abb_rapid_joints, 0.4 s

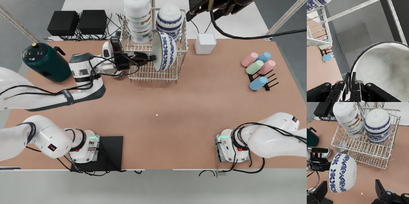R joints 36 -25 14 -94 2 103 37, 295 -115 697, 41 37 -83, 31 -91 -26, 88. L joints -35 -21 -9 -143 -126 131 65, 338 24 485, 14 -99 0, -35 -5 93, 8. Camera -55 18 936, 36 1 -93, -1 -100 -2
T_ROB_R: MoveAbsJ [36.3,-25.3,13.8,-94.2,1.6,103.4,36.7], vmax, fine, tool0;
T_ROB_R: g_MoveTo 88.5;
T_ROB_L: MoveAbsJ [-35.4,-21.0,-9.4,-142.7,-125.8,130.6,64.6], vmax, fine, tool0;
T_ROB_L: g_MoveTo 8.4;

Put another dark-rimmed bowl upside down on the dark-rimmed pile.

T_ROB_R: MoveAbsJ [37.3,-27.5,12.3,-97.2,4.6,104.7,35.9], vmax, fine, tool0;
T_ROB_R: g_MoveTo 89.6;
T_ROB_L: MoveAbsJ [-36.5,-11.1,-11.6,-132.7,-133.1,127.1,71.3], vmax, fine, tool0;
T_ROB_L: g_MoveTo 0.0;
